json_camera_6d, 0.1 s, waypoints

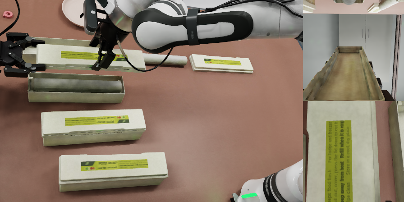R -181 -135 879, -58 48 66, -17 -87 47, 88. L -312 -133 827, 93 -1 36, -19 -86 47, 83. Camera 892, 32 -51 -80
{"right": {"position": [-0.181, -0.135, 0.879], "rotation": [-0.797, -0.157, -0.583, -0.174, -0.865, 0.470], "gripper": 0.088}, "left": {"position": [-0.312, -0.133, 0.827], "rotation": [-0.304, 0.507, 0.806, -0.187, -0.862, 0.472], "gripper": 0.083}}

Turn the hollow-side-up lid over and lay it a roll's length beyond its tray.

{"right": {"position": [-0.181, -0.135, 0.879], "rotation": [-0.800, -0.144, -0.582, -0.185, -0.863, 0.469], "gripper": 0.049}, "left": {"position": [-0.313, -0.133, 0.827], "rotation": [-0.307, 0.512, 0.802, -0.189, -0.859, 0.476], "gripper": 0.043}}
